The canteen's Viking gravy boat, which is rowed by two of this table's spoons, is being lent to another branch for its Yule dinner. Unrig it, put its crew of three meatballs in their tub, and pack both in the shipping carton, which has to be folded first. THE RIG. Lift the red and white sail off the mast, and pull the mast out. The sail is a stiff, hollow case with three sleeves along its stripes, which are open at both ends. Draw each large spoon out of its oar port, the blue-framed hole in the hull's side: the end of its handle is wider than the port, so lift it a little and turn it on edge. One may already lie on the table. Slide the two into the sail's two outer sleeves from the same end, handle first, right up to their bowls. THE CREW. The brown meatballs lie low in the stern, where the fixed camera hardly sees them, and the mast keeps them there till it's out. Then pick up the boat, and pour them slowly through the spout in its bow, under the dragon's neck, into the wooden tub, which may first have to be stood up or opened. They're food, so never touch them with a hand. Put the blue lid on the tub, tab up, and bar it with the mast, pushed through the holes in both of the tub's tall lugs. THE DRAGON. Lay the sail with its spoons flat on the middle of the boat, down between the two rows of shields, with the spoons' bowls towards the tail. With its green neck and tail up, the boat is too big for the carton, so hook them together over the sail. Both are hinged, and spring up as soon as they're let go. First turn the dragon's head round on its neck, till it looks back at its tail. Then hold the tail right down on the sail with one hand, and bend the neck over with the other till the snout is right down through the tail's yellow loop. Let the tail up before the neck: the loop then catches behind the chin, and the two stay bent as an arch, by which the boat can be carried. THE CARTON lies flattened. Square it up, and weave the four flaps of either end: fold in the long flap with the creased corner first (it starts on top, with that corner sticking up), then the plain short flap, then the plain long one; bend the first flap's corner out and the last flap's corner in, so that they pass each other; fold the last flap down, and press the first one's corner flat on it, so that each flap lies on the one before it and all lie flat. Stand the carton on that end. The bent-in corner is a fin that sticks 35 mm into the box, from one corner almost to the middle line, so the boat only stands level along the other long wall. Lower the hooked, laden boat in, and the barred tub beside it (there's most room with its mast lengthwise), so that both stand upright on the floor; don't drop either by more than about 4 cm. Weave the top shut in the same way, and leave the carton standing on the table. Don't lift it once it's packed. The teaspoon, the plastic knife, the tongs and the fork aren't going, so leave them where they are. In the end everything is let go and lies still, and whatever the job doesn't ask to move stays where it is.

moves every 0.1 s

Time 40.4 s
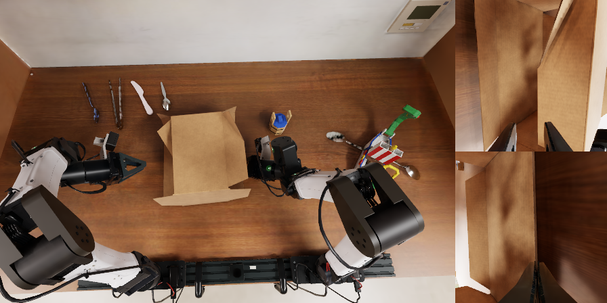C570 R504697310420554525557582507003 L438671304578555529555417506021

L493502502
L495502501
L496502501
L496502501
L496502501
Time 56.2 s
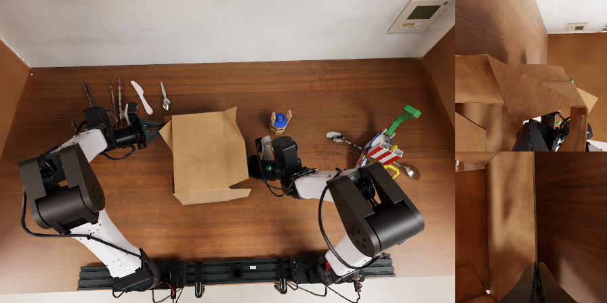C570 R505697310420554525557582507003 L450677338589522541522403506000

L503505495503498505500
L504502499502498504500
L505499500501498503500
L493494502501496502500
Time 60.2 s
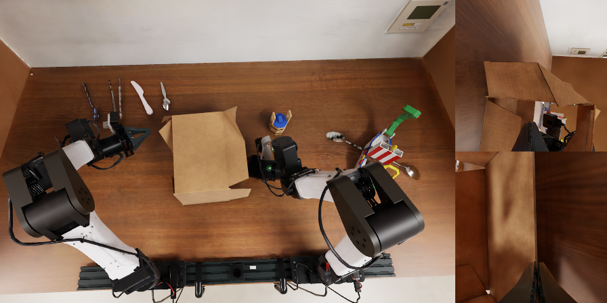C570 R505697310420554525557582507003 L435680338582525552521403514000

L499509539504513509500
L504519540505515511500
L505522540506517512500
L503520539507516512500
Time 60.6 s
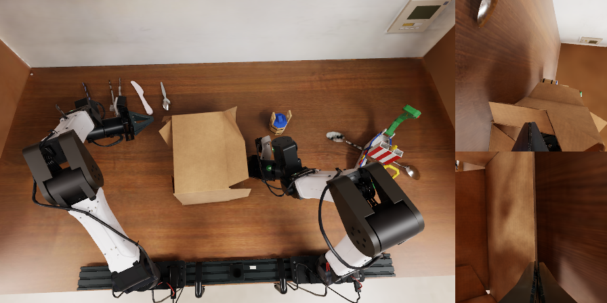C570 R505697310420554525557582507003 L436685351588530538526405516000

L510520537509516511500
L518519534509515510500
L516515523507511508500
L523510512505506506500
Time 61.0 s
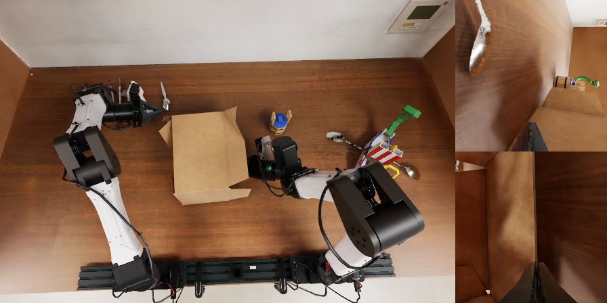C570 R505697310420554525557582507003 L442689361590535527534406506000

L528506505503503504500
L523502499
L514490497
L505482493
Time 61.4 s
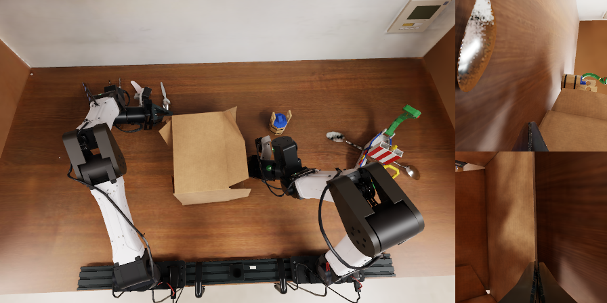C570 R505697310420554525557582507003 L449695360590536524535407507000

L501481487
L496483482503498502500
L491485480504497502500
L491487477502497502500
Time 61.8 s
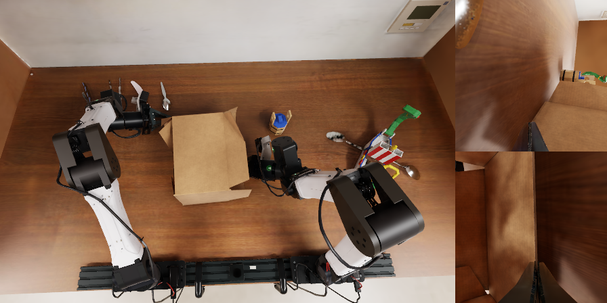C570 R505697310420554525557582507003 L448693353589536527536407507000

L495488476502498501500
L497488477503499501500
L497487477504499502500
L498487477505499502500
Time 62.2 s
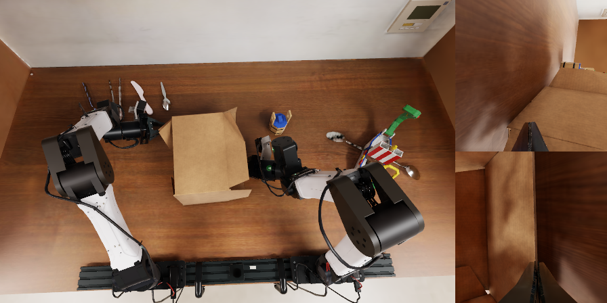C570 R505697310420554525557582507003 L448693345589536528535407509000

L497487478505499502500
L499487478505498502500
L502488479506498502500
L507488479504498502500
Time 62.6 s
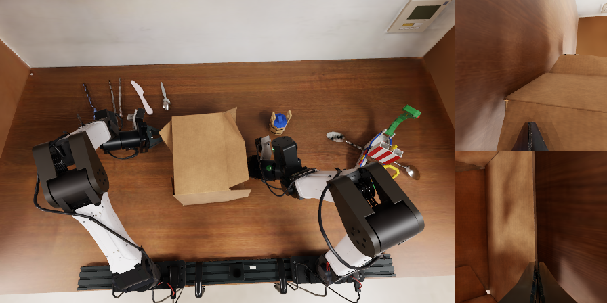C570 R505697310420554525557582507003 L449692337588536531536407505000

L509488480502497501500
L514489483501496500500
L519491486500496499500
L519492488497497498500
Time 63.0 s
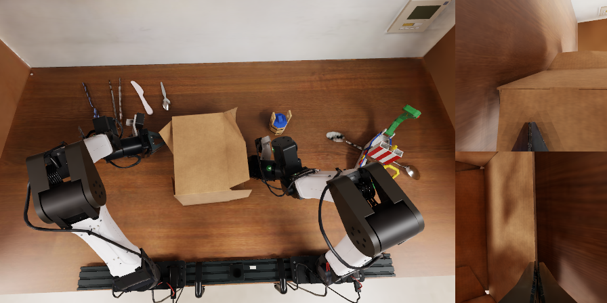C570 R505697310420554525557582507003 L450690333585536538539408500000

L523494488494498497500
L506494490494500497500
L487494492495500498500
L470489497500501502500
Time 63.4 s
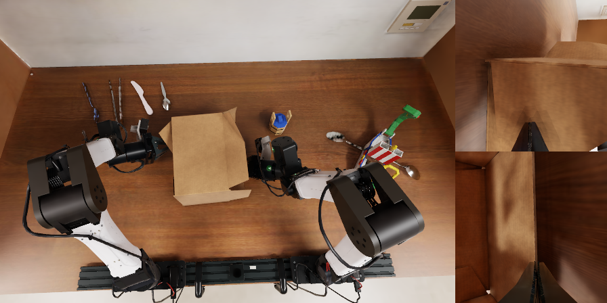C570 R505697310420554525557582507003 L453689328586537534535407512000

L457485504507501506500
L456488506509502508500
L468480506509505515500
L480470506506507522500
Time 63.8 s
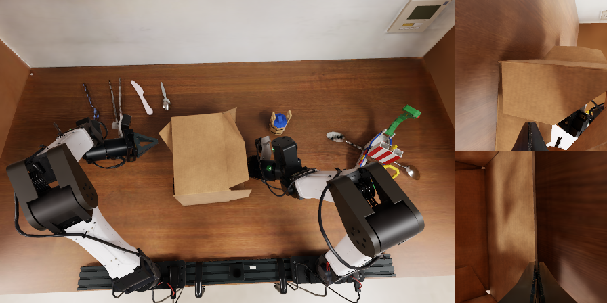C570 R505697310420554525557582507003 L441683328585541534540409512000

L486459505504508527500
L487449506504507530500
L490462506505505523500
L493481504503503515500
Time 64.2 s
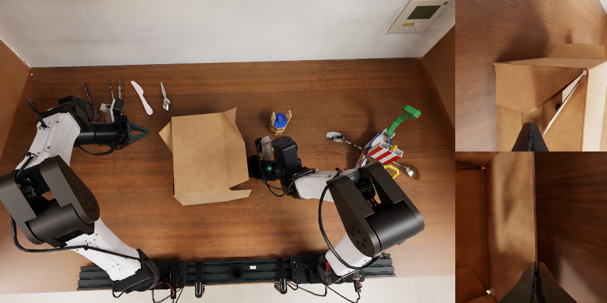C570 R505697310420554525557582507003 L438670330575558531559420507000

L495497500500502508500
L496498500500501505500
L497496502501501504500
L497495502502501503500
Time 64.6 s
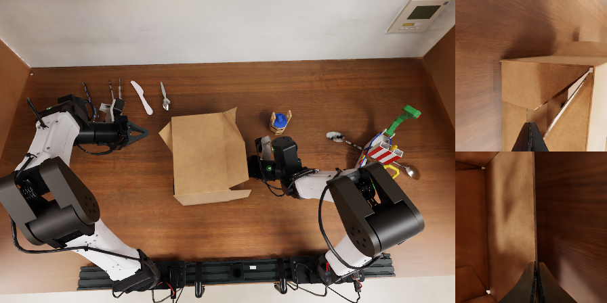C570 R505697310420554525557582507003 L437671329574561529562422508000

L498495502502501503500
L498495502502501503500
L498495502502501503500
L498495502502501503500
L498495502502501503500
L498495502502501503500
L498494502502501502500
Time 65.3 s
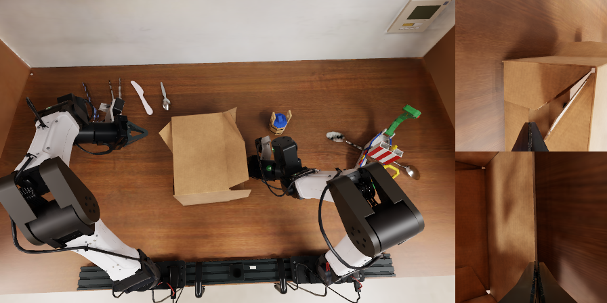C570 R505697310420554525557582507003 L437671329573562529563423508000

L499495502
L500496501
L500497500
L500497500
L500497500
L500497501
L500497501
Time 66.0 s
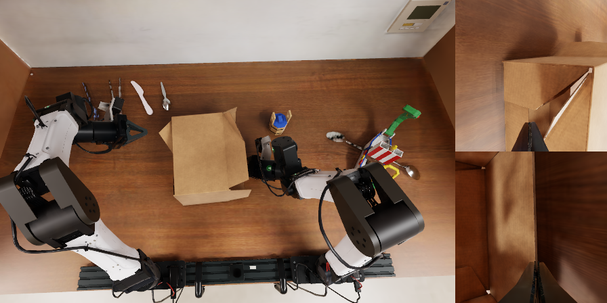C570 R505697310420554525557582507003 L437670330573562530563423507000

L500498501
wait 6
L514494496
L528489492
L539486487
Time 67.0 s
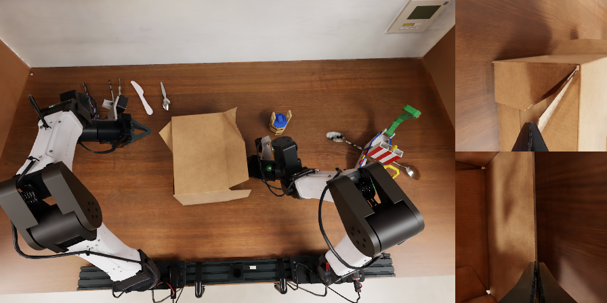C570 R505697310420554525557582507003 L442667329572562530565424502000

L529491488497498499500
L521504494495497498500
L518516500494496498500
L510523502494497495500
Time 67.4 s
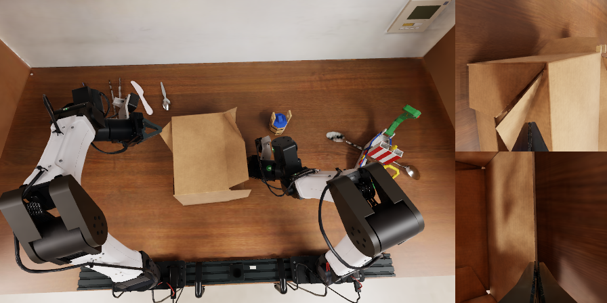C570 R505697310420554525557582507003 L450666329572562531565424500000

L505524501493497491500
L501526503494498487500
L501531504494498483500
L503531503495498480500
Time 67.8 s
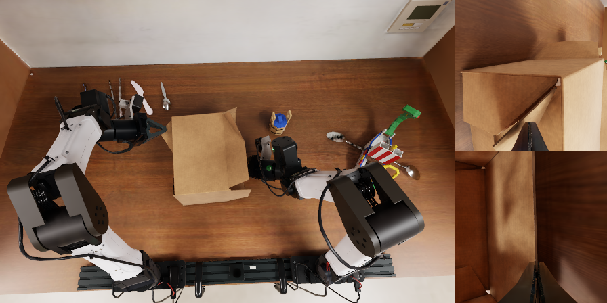C570 R505697310420554525557582507003 L451671332577555531558419501000

L507528503496498479500
L512524501496499478500
L515521500495499476500
L517516497494499480500
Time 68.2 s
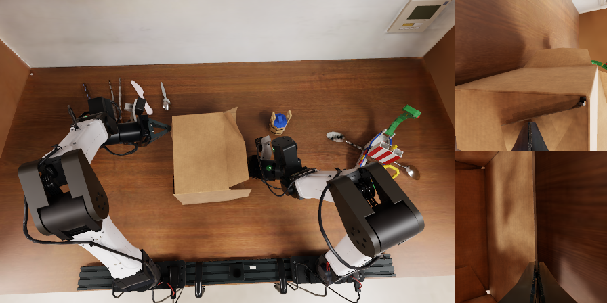C570 R505697311420554526557582506003 L454675336585540533544410497000

L518514494492499485500
R499500498 L514513492490499490500
R499500498 L513513491490500492500
R499500497 L501513490491501494500
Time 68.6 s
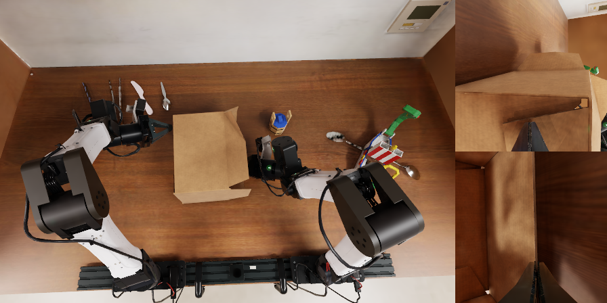C570 R505697311420554526558582506003 L455675336587536534538407500000

R499500498 L490513489492501494500
R499500498 L476508488496500498500
R499500498 L464502490502498503500
R499500497 L456497491505497506500
